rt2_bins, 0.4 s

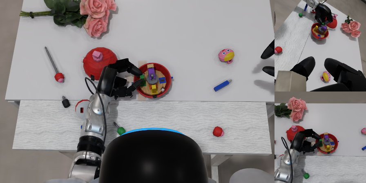R 300 -250 204, 12 82 -55, 89 15 43, 16, tips -8 66 125, -12 89 122, -48 36 55. L 330 37 69, 11 -99 -13, 99 10 8, 9, tips 16 77 121, 16 92 126, 51 47 52. Camera -1 2 845, 35 5 -93, -1 -100 -6

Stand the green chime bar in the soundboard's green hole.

0 128 128 128 128 128 128 197 128 128 128 128 128 128 128 128 128 128 128 124 128 128 128 255 128 128 128 128 128 128 128 128 128
